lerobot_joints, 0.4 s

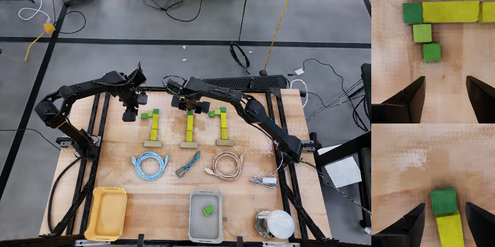R joints -24 147 132 -72 6 77, 228 -9 39, 11 -2 -99, -16 -99 0, 38. L joints 47 91 61 -56 5 46, 190 247 98, -1 -14 -99, -100 -1 1, 37. Camera -298 11 1043, 41 0 -91, 2 -100 1
{"right_j1.pos": -23.9, "right_j2.pos": 147.2, "right_j3.pos": 132.4, "right_j4.pos": -72.3, "right_j5.pos": 6.3, "right_j6.pos": 76.8, "right_grip.pos": 47, "left_j1.pos": 46.6, "left_j2.pos": 90.6, "left_j3.pos": 60.8, "left_j4.pos": -55.5, "left_j5.pos": 5.2, "left_j6.pos": 45.9, "left_grip.pos": 46}

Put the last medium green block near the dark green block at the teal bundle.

{"right_j1.pos": -22.8, "right_j2.pos": 143.4, "right_j3.pos": 133.8, "right_j4.pos": -76.5, "right_j5.pos": 6.4, "right_j6.pos": 78.0, "right_grip.pos": 46, "left_j1.pos": 46.6, "left_j2.pos": 90.6, "left_j3.pos": 60.8, "left_j4.pos": -55.5, "left_j5.pos": 5.2, "left_j6.pos": 45.9, "left_grip.pos": 46}
